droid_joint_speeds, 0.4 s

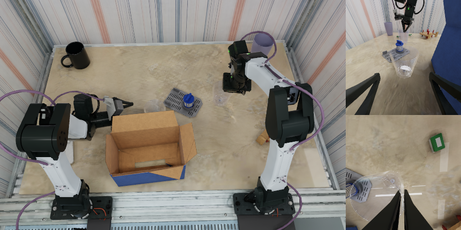R joints 10 113 87 -50 2 15, 424 -243 84, 25 0 -97, -10 -99 -3, 7. L joints -1 105 31 41 70 32, 321 143 86, 28 -94 -21, -96 -29 1, 90. Camera -169 -2 936, 50 0 -87, -2 -100 -1

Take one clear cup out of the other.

[0.00, -0.02, -0.01, 0.00, -0.01, -0.01, 1.00, 0.02, 0.01, 0.02, -0.03, 0.02, -0.01, 0.04]
